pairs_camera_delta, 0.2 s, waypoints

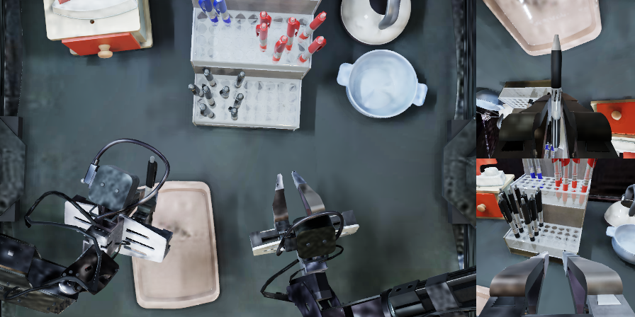R 75 33 699, -20 -90 38, 98 -20 3, 15. L -138 56 722, 31 -46 83, -93 -33 16, 5. Camera 852, 1 -2 -100

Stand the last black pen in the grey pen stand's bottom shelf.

R: position x=+0 y=+0 z=+0 rotation rx=+0.0 ry=+0.1 rz=+0.0 grip=-1 | L: position x=+8 y=-23 z=-20 rotation rx=+9.6 ry=+5.5 rz=+5.4 grip=-5
